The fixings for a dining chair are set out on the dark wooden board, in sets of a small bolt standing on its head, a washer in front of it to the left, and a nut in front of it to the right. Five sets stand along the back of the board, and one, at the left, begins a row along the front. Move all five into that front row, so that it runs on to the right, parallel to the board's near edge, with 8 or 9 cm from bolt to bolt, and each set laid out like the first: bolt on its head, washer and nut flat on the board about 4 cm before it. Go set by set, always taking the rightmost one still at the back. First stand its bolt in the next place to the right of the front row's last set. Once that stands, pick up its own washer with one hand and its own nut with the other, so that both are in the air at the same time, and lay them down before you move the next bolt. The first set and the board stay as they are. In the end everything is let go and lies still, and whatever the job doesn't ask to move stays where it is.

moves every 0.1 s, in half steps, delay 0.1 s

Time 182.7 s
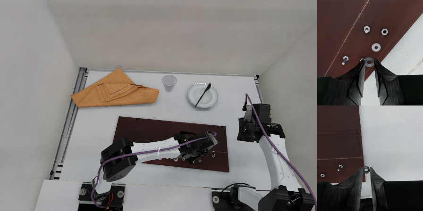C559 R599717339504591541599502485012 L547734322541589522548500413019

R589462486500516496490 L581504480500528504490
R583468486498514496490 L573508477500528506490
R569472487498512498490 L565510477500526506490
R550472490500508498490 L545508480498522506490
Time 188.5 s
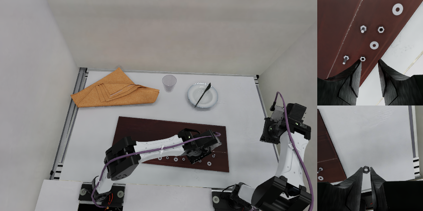C559 R619711336511591539596501471012 L540732322535592519547500412032

L412450538504466492500
L410452538504466492500
L410454536502466492500
L408458534502468494500
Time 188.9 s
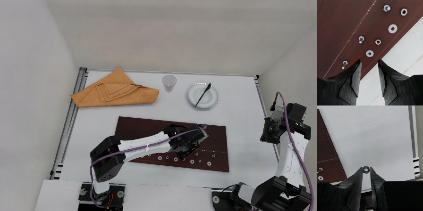C559 R619711336511591539596501471012 L527728327533591524559500419032

R492506496500498498490 L407460530502468494500
R482512493500494498490 L403464529502468496500
R465522486500488500490 L399466527500468498500
R449536476498484500490 L395468525500468500500
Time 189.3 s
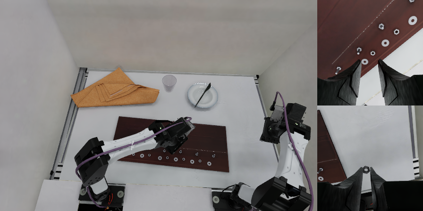C559 R616711336511590542597501474012 L513723332531590530571499429032

R432552465496478502490 L393470523498468502500
R426558463494476502490 L391474517498468502500
R424558464496474500490 L391474515496468502500
R424558466496474500490 L389476515496470502500
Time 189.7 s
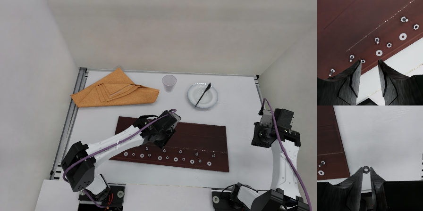C559 R606717332505591542599501486012 L501720337528590534579499438032

R426560465496476500490 L391478513496470504500
R428560465496478500490 L392480511496472504500
R430562465496480500490 L394482507494474504500
R430562465496480500490 L394482507494474504500
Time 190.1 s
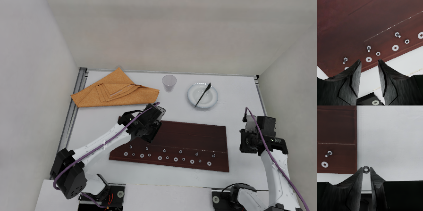C559 R594723328499590543600501502012 L487717341522590538588499452032

R430562465496480500490 L392482505494476504500
R432562465496482498490 L394482503494478502500
R436564465496484498490 L398484499494480502500
R444564469496486498490 L408486496494482502500
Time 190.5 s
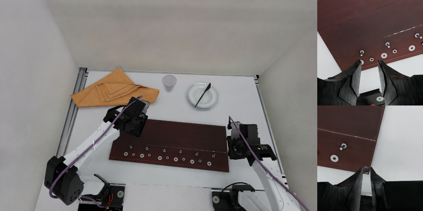C559 R581730323492590542598501517012 L472713346515590541594500466032

R463554476496494498490 L431490489492488502500
R475552483496498498490 L443492487492492502500
R485548487498500496490 L451492488494492500500
R489550486 L453488490496492500500
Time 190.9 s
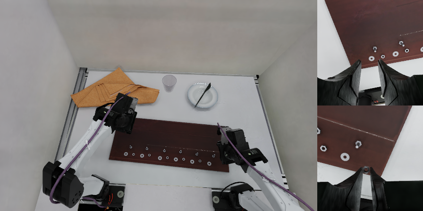C559 R575735321489590542597501523012 L463713348511591540596500474032

R493548484496500496490 L462486492498494498500
R499544488496502496490 L469484489498496498500
R504544490494502496490 L473482489
R505544488494502496490 L476482491498496498500
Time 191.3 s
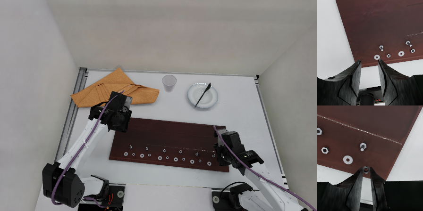C559 R573739320488590542597501524012 L458713348509591540597500478032

R507544488494502496490 L478480491
R507542486494502496490 L484480493
R507540486494502496490 L490480492
R507534486494502496490 L494478492
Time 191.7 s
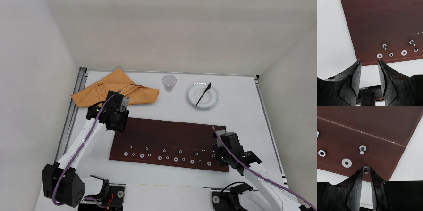C559 R573742320488590542597501524012 L455713348508592539598500479032

R507530486494502496490 L496478492
R507526484494502496490 L496478494
R509526484492502496490 L496478494
R509526482492502494490 L496480494
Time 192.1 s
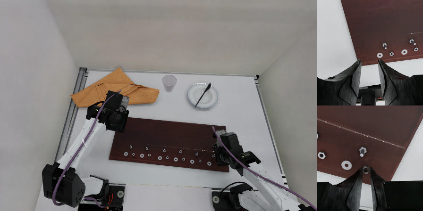C559 R573742321488589543597501524012 L455713348508592538598500479032

R509526482492502494490 L496486496
R509522482492502496490 L498494496
R506514490
R504506496
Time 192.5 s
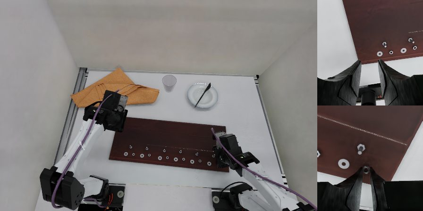C559 R574745319490591540597500524012 L455710347509591539598499479032

hold
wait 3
R500504500
R500508498
R500508498500500500520
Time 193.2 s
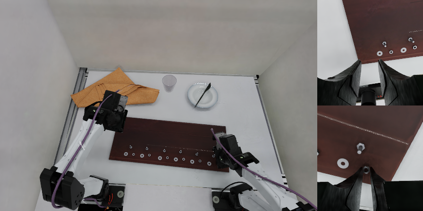C559 R574746318490591539597500524012 L455710347509591539598499479032

R500504500500500500520
R498500502502500500519
hold
hold
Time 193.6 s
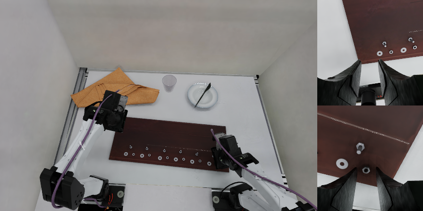C559 R574747318490591540597500523031 L455710347509591539598499479032

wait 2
R500484500
R500468500
R508440510
R515410519
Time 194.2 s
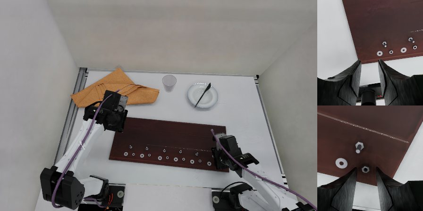C559 R575746317491592539597500523031 L455711347509592539598499479032

R530396541502502500500
R544398546500502500500
R552412544494500500500
R550420542492496500500
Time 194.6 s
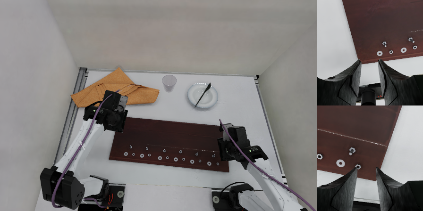C559 R581730327495590543599498516031 L455711347509592539598499479032

R546422544492494502500
R544420548496494504500
R542422546496494504500
R538428540498494504500
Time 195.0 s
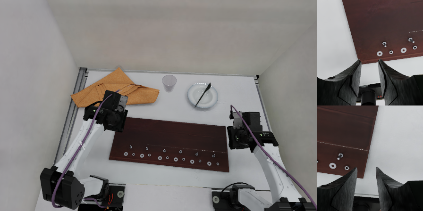C559 R590720336497591541599498512031 L455711347509592539598499479032

R527440529498492504500
R521450521498492504500
R508468510496492504500
R502478502498492504500
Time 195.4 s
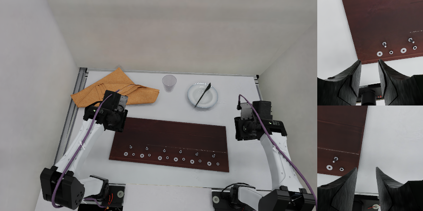C559 R595713341497591541599498512031 L455711347509591539598499479032

R496484498498492506500
R496486498500494506500
R496484500500494506500
R496484502502494504500
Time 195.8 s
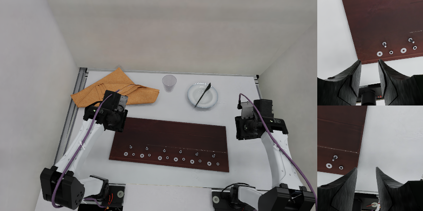C559 R595713340496592540599499513031 L455711347509591539598499479032

R496486502
R496492502
R498496500
hold
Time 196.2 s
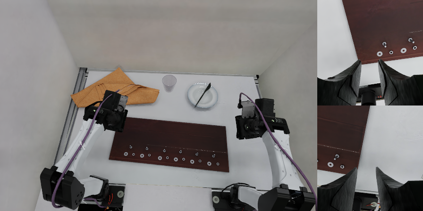C559 R594711340493591540599500515031 L455711347509591539598499479032

hold
hold
hold
hold
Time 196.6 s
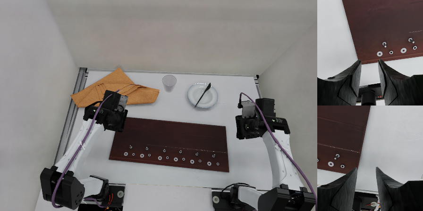C559 R594711340493591540599500516031 L455711347509591539598499479032

hold
hold
hold
hold
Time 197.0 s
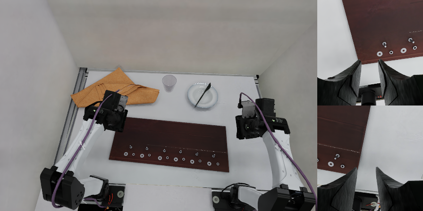C559 R594711340493591540599500516031 L455711347509591539598499479032

hold
hold
hold
hold
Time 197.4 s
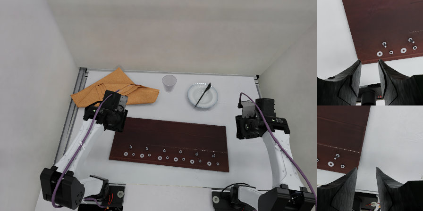C559 R594711340493591540599501516031 L455711347509591539598499479032

hold
hold
hold
hold
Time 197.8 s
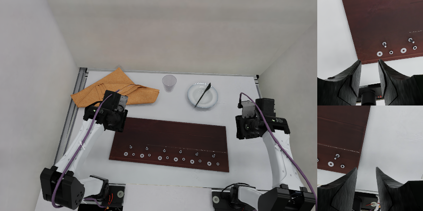C559 R594711340493591540599501516031 L455711347509591539598499479032

done
